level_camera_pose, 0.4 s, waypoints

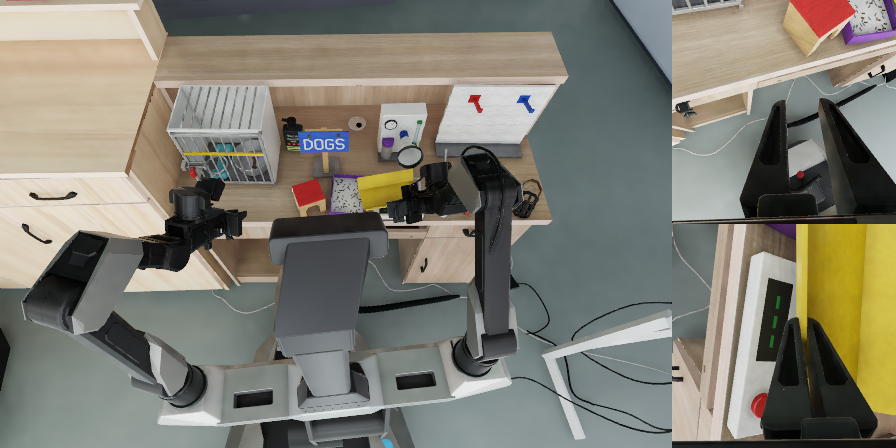R 151 918 534, -57 73 37, -16 -55 82, 3. L -240 761 424, 33 64 69, 94 -18 -29, 19. Camera 997, -1 89 46, 100 2 0
R538729384443573537484445582003 L440690356533564569594482471019

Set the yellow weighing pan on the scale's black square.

R540730388449572546497444583000 L429687352521560577598490481020
